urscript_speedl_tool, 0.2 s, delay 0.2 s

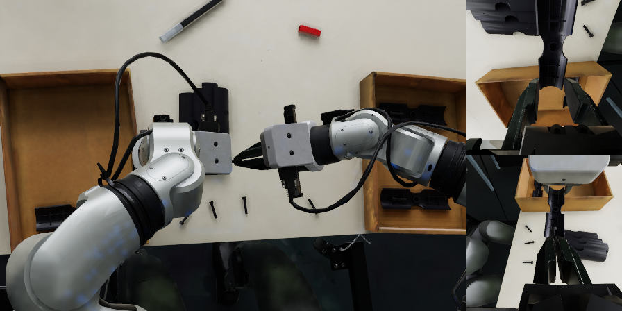R 171 735 96, -78 62 -12, -16 -1 99, 2. L 55 755 90, 0 100 1, 5 1 -100, 32. Camera 847, 21 97 13, 98 -21 0

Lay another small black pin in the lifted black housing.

speedl(in_tool([0.000, 0.001, 0.002, 0.00, 0.00, 0.00]), a=5) # right
rq_move(255) # right
speedl(in_tool([0.000, 0.000, 0.000, 0.00, 0.00, 0.00]), a=5) # left
rq_move(189) # left
